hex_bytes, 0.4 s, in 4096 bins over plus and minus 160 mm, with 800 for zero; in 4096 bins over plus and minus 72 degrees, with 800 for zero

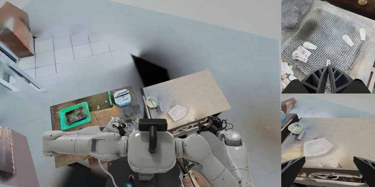R 453 1151 439, -33 57 75, 92 3 39, 89. L -118 1296 404, 32 89 32, 70 0 -71, 9. Camera 1347, 0 87 50, 100 0 0

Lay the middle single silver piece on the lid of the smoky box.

8008008008008008000207F6802801803800801C82
